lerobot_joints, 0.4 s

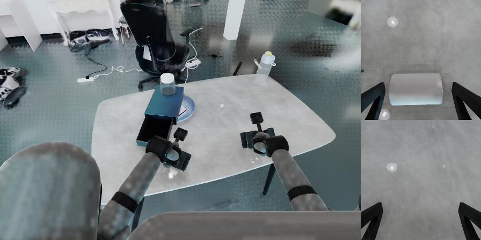R joints 6 15 -1 -97 0 40 -1, 585 -270 50, 73 -11 -68, 5 -98 20, 89. L joints 8 20 -24 -115 9 68 -1, 474 78 42, 42 -21 -88, -45 -89 0, 79. Torso joints 702. Base. Camera 64 64 678, 71 0 -71, 0 -100 0
{"right_j1.pos": 6.0, "right_j2.pos": 15.0, "right_j3.pos": -1.2, "right_j4.pos": -97.4, "right_j5.pos": 0.0, "right_j6.pos": 40.4, "right_j7.pos": -0.6, "right_grip.pos": 99, "left_j1.pos": 7.7, "left_j2.pos": 19.9, "left_j3.pos": -23.5, "left_j4.pos": -115.0, "left_j5.pos": 8.6, "left_j6.pos": 67.7, "left_j7.pos": -1.3, "left_grip.pos": 87, "t1.pos": 702.3, "forward.pos": 0.0, "left.pos": 0.0, "turn_left.pos": 0.0}

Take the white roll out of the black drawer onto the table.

{"right_j1.pos": 6.0, "right_j2.pos": 15.0, "right_j3.pos": -1.2, "right_j4.pos": -97.4, "right_j5.pos": 0.0, "right_j6.pos": 40.4, "right_j7.pos": -0.6, "right_grip.pos": 99, "left_j1.pos": 16.3, "left_j2.pos": 27.9, "left_j3.pos": -18.3, "left_j4.pos": -134.8, "left_j5.pos": 12.3, "left_j6.pos": 68.9, "left_j7.pos": -0.3, "left_grip.pos": 89, "t1.pos": 702.3, "forward.pos": 0.0, "left.pos": 0.0, "turn_left.pos": 0.0}
